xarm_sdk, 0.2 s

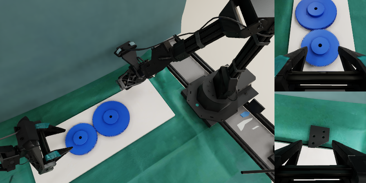R 250 -210 57, 51 12 -85, 14 -99 -5, 56. L 122 102 111, 0 -79 -61, -100 0 0, 56. Camera -116 -33 699, 40 -24 -88, -52 -86 0
right.set_servo_cartesian([250.2, -210.4, 57.3, -176.7, -31.1, 6.4])
right.set_gripper_position(840)
left.set_servo_cartesian([121.9, 102.1, 111.3, 179.8, -52.6, -89.8])
left.set_gripper_position(850)

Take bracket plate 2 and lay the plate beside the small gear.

right.set_servo_cartesian([250.4, -212.6, 56.3, -176.8, -31.0, 6.5])
right.set_gripper_position(844)
left.set_servo_cartesian([121.8, 102.1, 111.3, 179.9, -52.7, -89.9])
